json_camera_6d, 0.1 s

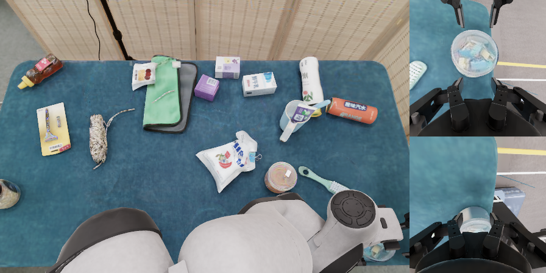R 531 278 709, -35 49 80, 0 85 -53, 55. L 393 279 713, 42 47 77, 0 85 -52, 55. Camera 834, 0 -37 -93
{"right": {"position": [0.531, 0.278, 0.709], "rotation": [0.938, 0.184, 0.293, -0.002, 0.849, -0.528], "gripper": 0.055}, "left": {"position": [0.393, 0.279, 0.713], "rotation": [0.907, -0.220, -0.358, 0.000, 0.852, -0.524], "gripper": 0.055}}

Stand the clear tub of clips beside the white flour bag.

{"right": {"position": [0.533, 0.284, 0.733], "rotation": [0.938, 0.182, 0.294, -0.003, 0.854, -0.521], "gripper": 0.055}, "left": {"position": [0.394, 0.286, 0.735], "rotation": [0.907, -0.218, -0.361, 0.000, 0.856, -0.516], "gripper": 0.055}}
